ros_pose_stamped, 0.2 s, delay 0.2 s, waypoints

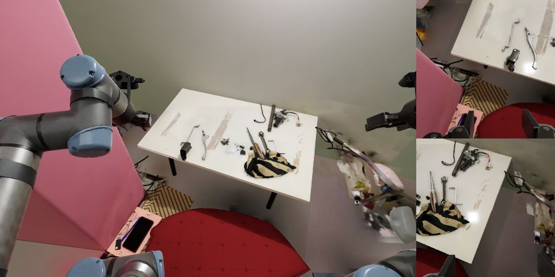R 370 -445 444, 49 1 -87, 2 -100 0, 88. L 406 301 403, 42 -1 -91, -3 -100 0, 57. Camera -103 42 911, 67 3 -74, 3 -100 -2
right_pose: {position: {x: 0.3702, y: -0.4447, z: 0.4439}, orientation: {x: -0.967, y: -0.009, z: -0.253, w: 0.000}}
right_gripper: {position: 0.0876}
left_pose: {position: {x: 0.4056, y: 0.3011, z: 0.4027}, orientation: {x: 0.976, y: -0.016, z: 0.215, w: 0.002}}
left_gripper: {position: 0.0569}

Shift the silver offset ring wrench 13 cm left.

left_pose: {position: {x: 0.5120, y: 0.2638, z: 0.2928}, orientation: {x: 0.992, y: -0.053, z: 0.116, w: 0.004}}
left_gripper: {position: 0.0330}
